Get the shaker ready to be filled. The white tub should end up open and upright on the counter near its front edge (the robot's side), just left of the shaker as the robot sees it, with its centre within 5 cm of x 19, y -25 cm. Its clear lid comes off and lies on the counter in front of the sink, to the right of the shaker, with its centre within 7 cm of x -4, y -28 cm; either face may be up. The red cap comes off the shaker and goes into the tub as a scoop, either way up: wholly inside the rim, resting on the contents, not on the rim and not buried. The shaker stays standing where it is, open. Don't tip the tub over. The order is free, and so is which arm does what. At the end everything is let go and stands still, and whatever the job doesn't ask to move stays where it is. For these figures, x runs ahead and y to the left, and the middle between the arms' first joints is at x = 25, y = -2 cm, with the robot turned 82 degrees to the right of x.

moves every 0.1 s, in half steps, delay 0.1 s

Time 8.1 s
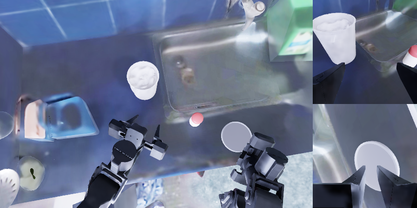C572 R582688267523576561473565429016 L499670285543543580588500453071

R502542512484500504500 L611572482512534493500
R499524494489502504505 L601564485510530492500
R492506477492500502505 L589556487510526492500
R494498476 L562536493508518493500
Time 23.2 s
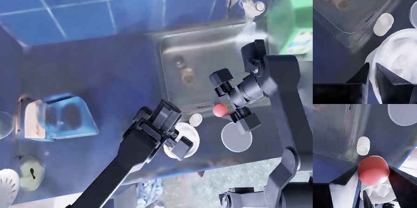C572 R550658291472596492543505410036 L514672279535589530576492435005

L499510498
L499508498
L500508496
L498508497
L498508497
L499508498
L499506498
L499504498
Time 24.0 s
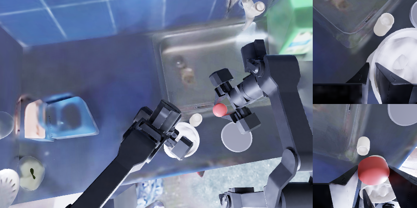C572 R550658291472596492543505410036 L514672279535589530576492435005

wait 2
L499502498500500500523
L500500500500500500523
L499502498500500500520
L499498503
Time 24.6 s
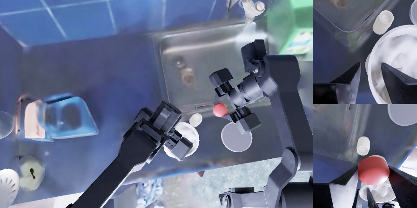C572 R550658291472596492543505410036 L514673278535589529576491435029

hold
hold
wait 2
L497492499
L495486496
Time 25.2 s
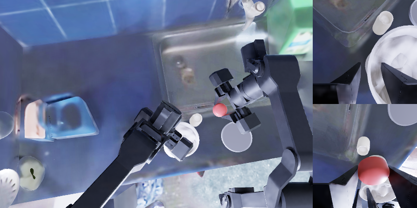C572 R550658291472596492543505410036 L514673278535589529575491435028

L488472491
L483462486
R493500495502498499490 L466446485502496499500
R484500488503494501490 L452438483504492500500
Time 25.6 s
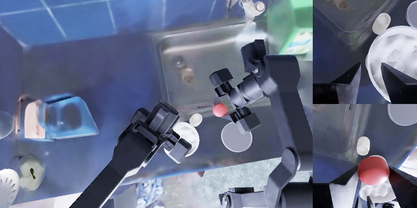C572 R550658291472596492543505410036 L511667277535589530576491436028

R467500473500484500490 L421438489509480500500
R452500463500474500490 L396444494513470499500
R436498451500466500490 L395452497514468501500
R431500447500464500490 L408458496514472504500
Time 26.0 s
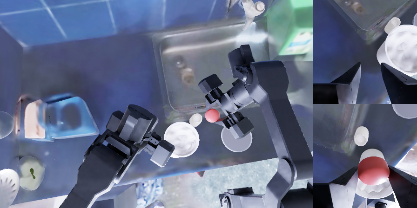C572 R542658285473596489554506416036 L495654275531586541585495447028

R428500441500462500490 L438472496509482504500
R427500442500462500490 L458482498504488503500
R434498447500466500490 L483494498
R442500454500470500490 L496498500
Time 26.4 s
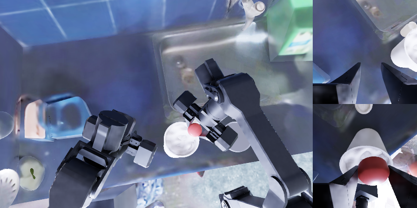C572 R528658274477596482574505433036 L483648274523584549591500458028

R462500469500480500490
R478500480500488500490
R491500491
R496500497
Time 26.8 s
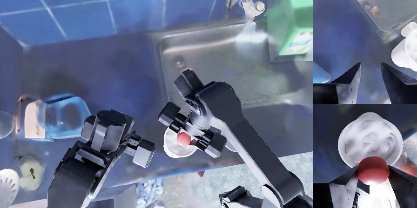C572 R521658268480596479582505443036 L483648274523584549591500458028

hold
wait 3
R499508503499500498490
R502516503495502496490
R501532506494502494490
